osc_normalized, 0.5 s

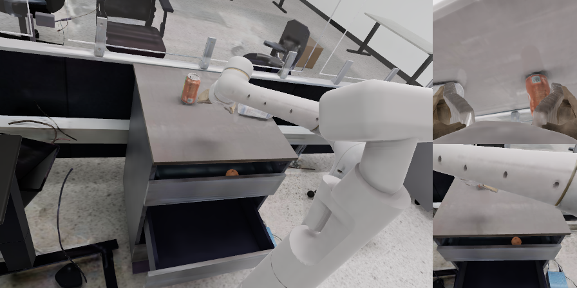R 594 81 122, 57 -18 -80, 35 94 4, 114. Camera -208 510 700, 65 -41 -64, -29 -91 29

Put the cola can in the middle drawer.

[0.178, 0.053, 0.034, -0.032, -0.055, 0.059, -0.30]
